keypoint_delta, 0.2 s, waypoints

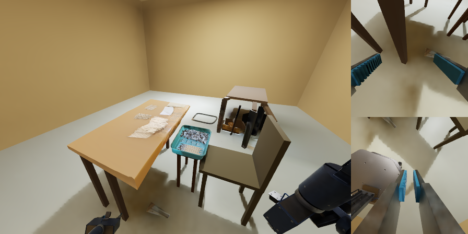R 310 461 187, -5 99 12, 94 0 35, 11. L -418 961 435, 0 67 74, 100 1 -1, 92. Base. Camera 541, 0 44 90, 100 0 0

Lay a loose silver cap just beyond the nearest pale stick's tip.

R500500500504500501496500498 B507498509
